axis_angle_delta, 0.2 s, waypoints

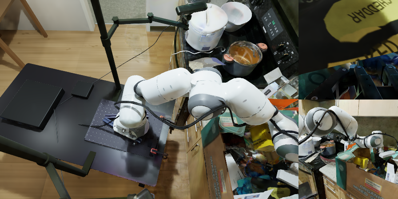R 717 -144 583, -5 -30 -95, -96 28 -4, 26. Camera 161 -354 1513, -12 47 -88, 97 24 0

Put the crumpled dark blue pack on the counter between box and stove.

position: -0.1 1.1 1.7; rotation: 0.50 0.84 0.20 0.4; gripper: 0.0
